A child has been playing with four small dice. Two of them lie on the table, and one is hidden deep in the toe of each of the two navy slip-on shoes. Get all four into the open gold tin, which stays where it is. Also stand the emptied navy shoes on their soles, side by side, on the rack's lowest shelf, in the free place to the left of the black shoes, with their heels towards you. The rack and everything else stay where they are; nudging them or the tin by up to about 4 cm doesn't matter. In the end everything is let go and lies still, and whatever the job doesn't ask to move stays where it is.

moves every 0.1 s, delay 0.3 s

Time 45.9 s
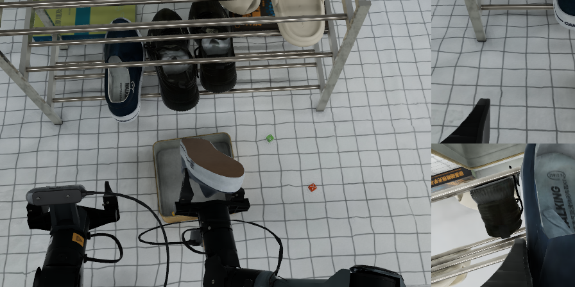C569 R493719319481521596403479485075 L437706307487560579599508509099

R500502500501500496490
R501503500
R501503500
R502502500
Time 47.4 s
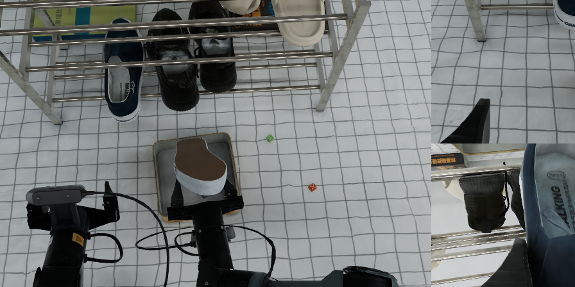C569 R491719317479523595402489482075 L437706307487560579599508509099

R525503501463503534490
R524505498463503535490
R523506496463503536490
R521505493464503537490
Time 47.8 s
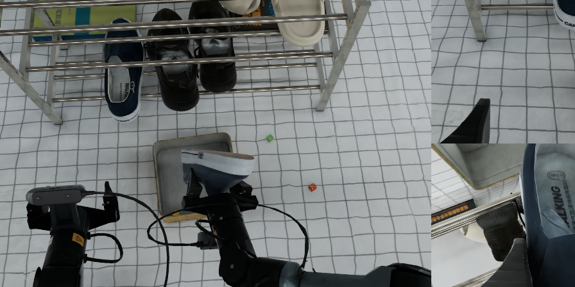C569 R499717318472546584411454495075 L437706307487560579599508509099

R519503490465503538490
R517499489468504541490
R516495489470505543490
R514493487472506545490
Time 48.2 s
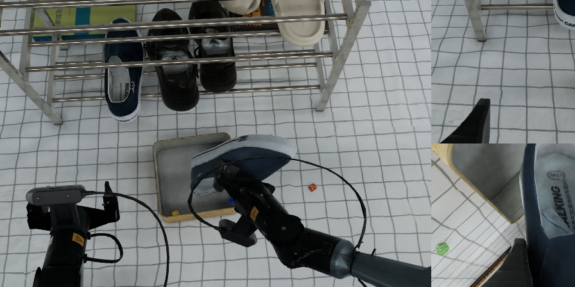C569 R510719318459562567434429525075 L437706307487560579599508509099

R513492486473507546490
R509488489479506541490 L508500504503506505500
R505484492485506536490 L516499507506512509500
R497481495492502526490 L530498511511521515500
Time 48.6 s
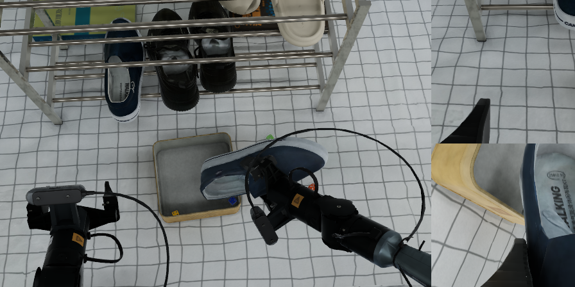C569 R519720316441560554471421554075 L437706307487560579599508509099

R492481497496501518490 L540496513514528518500
R490481498499499513490 L552496511515534519500
R491482498500499511490 L558497507515536518500
R491483498500499511490 L562500502513537518500
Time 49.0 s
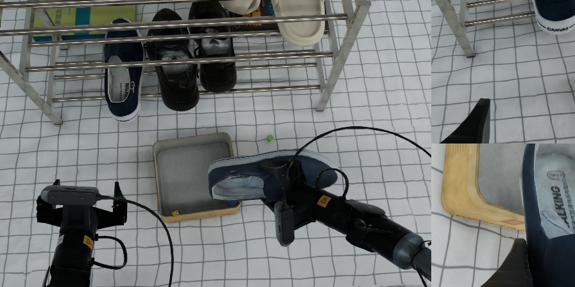C569 R523720315432552552491425565075 L444707311496552585597522492099

R491483498500498511490 L562500499513538518500
R491485497501498509490 L562497497515537519500
R493489497501498507490 L561494495516537519500
R495494498501499504490 L561494491515538518500
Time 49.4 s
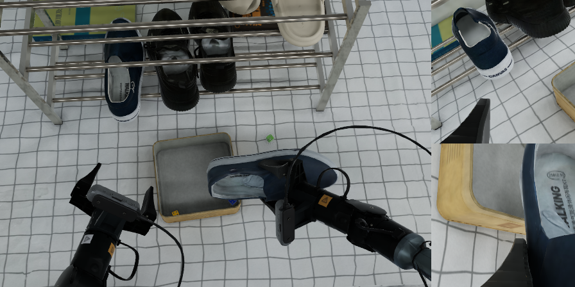C569 R522718315431550552495425566075 L464706313523540589580544459099

R497497498 L561495488514538517500
R498499499 L560497483511539516500
L559498480510540515500
L547499482507534512500
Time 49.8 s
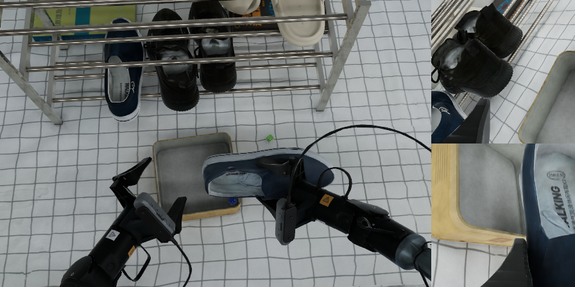C569 R521716315428545552499424565075 L484705311551535579546567441099

L536500484505527510500
L521499490503516505500
L510499495501507502500
L504499499
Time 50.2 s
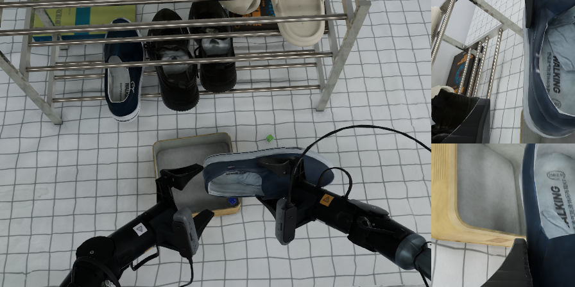C569 R521716315428545552499424565075 L501706305573538557509577437099

L502497500
L502496500
L502496501
L501497501
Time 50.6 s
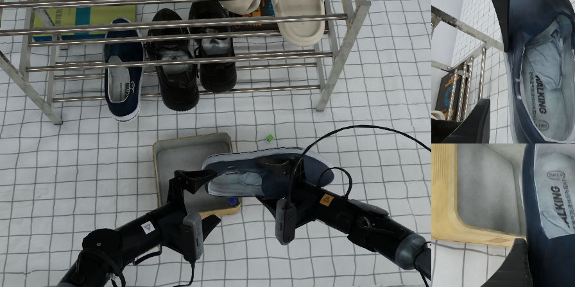C569 R521716315428545552499424565075 L503707304575540552503577436099

hold
hold
hold
L504503504
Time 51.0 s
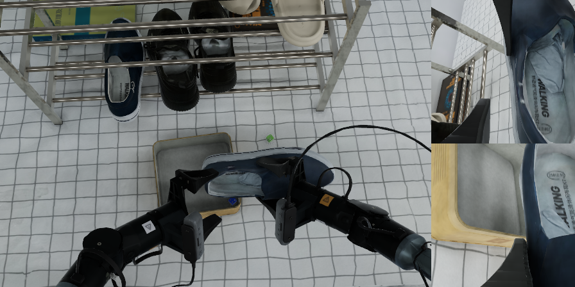C569 R521716315428545552499424565075 L503706304576540552504577436099

L509506508500500499500
L517512516502500498500
L523516523504499498500
L522515523504498499500
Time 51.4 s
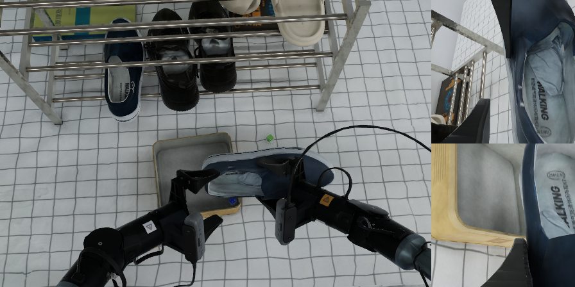C569 R521716315428545552499424565075 L505706304576539551503577436099

L520511522503498499500
L516508518501499500500
L513508515
L510506511500501500500
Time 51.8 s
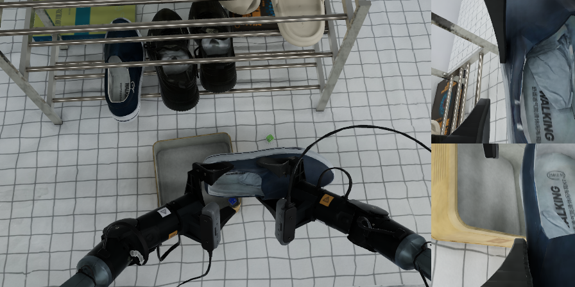C569 R521716315428545552499424565075 L512713311575539553504577437099

L507505508499501500500
L505501504
L503499501
L501498500
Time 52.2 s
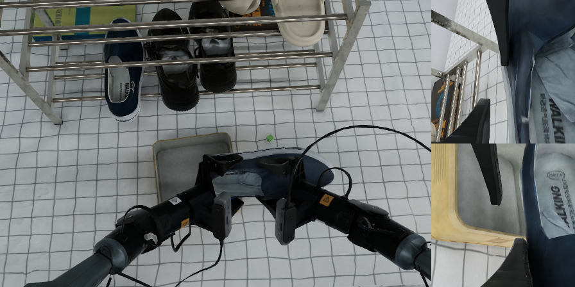C569 R521716315428545552499424565075 L515717315575541552503577436099

hold
hold
hold
L500499500501500499460
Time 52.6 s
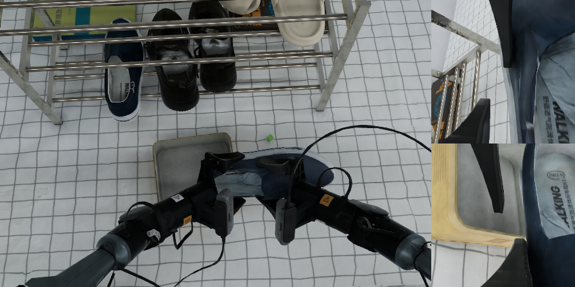C569 R521716315428545552499424565075 L516717315575541552502576435099

L500499500501500499460
L500500501501500500467
L499501501500499500483
L499501500500500500483
